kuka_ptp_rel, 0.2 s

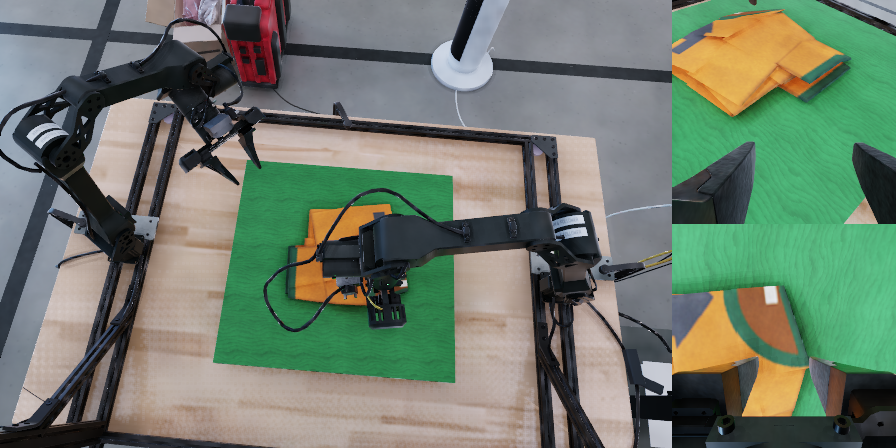R joints 7 117 103 -77 -2 -2, -54 -76 139, -3 0 -100, -99 -17 3, 48. L joints 57 98 70 -78 58 106, 135 197 188, -59 -63 -51, -74 67 3, 49. Camera -251 -3 971, 35 2 -94, 9 -100 1

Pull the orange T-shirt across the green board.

R: PTP_REL {A1 2.00, A2 -2.39, A3 -5.27, A4 0.77, A5 1.26, A6 -8.75}
R: GRIP(48.3)
L: GRIP(47.5)
